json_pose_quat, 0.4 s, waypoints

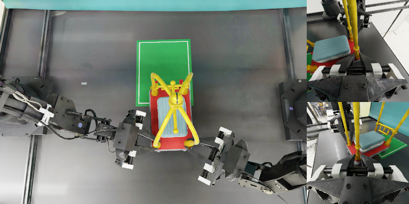R -113 -76 80, 40 85 -33, 90 -43 1, 15. L -116 22 82, -17 -85 -50, -98 21 -1, 15. Camera -134 3 680, 23 5 -97, 2 -100 -4
{"right": {"position": [-0.113, -0.076, 0.080], "rotation": [0.306, -0.688, -0.439, -0.490], "gripper": 0.015}, "left": {"position": [-0.116, 0.022, 0.082], "rotation": [0.386, 0.542, -0.675, 0.320], "gripper": 0.015}}

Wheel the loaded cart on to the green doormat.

{"right": {"position": [0.012, -0.070, 0.079], "rotation": [0.304, -0.688, -0.443, -0.488], "gripper": 0.000}, "left": {"position": [0.005, 0.029, 0.081], "rotation": [0.380, 0.554, -0.666, 0.324], "gripper": 0.000}}
